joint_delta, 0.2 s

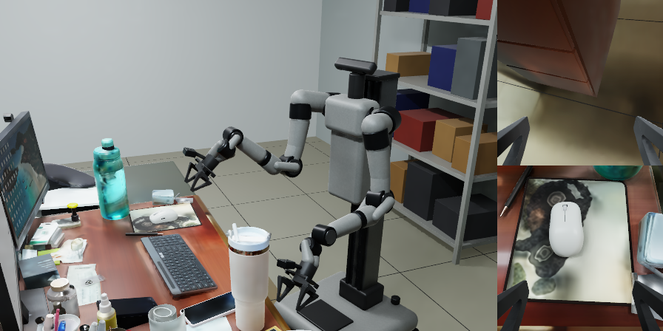R joints -6 -9 11 -122 -6 84 5, 605 -269 116, 68 -21 -71, -29 -96 0, 89. L joints 5 13 1 -96 0 41 0, 593 281 -103, 73 13 -67, 0 -98 -20, 89. Torso joints 520. Base. Camera 1486 1257 828, -57 -75 -34, -80 60 0

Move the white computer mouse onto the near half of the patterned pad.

B509500507
